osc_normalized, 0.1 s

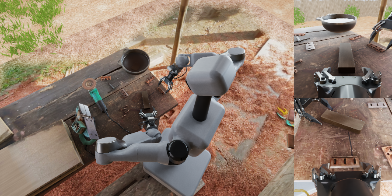R 349 -266 10, 19 52 -83, 94 -34 0, 88. L 355 -61 12, 62 -67 -40, -74 -68 0, 87. Camera 2 469 1228, 28 -43 -86, -83 -56 1

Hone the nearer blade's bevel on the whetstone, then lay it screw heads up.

[0.002, -0.009, 0.004, -0.005, -0.001, -0.005, -1.00, 0.000, 0.000, 0.000, 0.000, 0.000, 0.000, -1.00]
